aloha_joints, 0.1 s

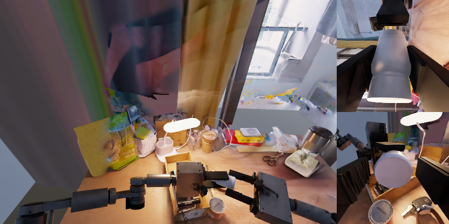R joints 87 -92 -66 -88 110 72 -101, 437 -216 176, 41 91 0, 91 -41 0, 66. L joints 38 101 -31 -50 9 -26 45, 448 -189 177, 1 -100 0, 0 0 -100, 37. Base. Camera 123 2 688, 82 0 -57, 0 -100 0
[0.672, 1.755, -0.539, -0.870, 0.165, -0.459, 0.790, 0.51, 1.523, -1.612, -1.149, -1.531, 1.918, 1.256, -1.755, 0.91, 0.000, 0.000, 0.000]

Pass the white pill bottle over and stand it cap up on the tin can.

[0.621, 1.705, -0.471, -0.892, 0.201, -0.439, 0.747, 0.45, 1.509, -1.603, -1.141, -1.531, 1.933, 1.269, -1.755, 0.91, 0.000, 0.000, 0.000]
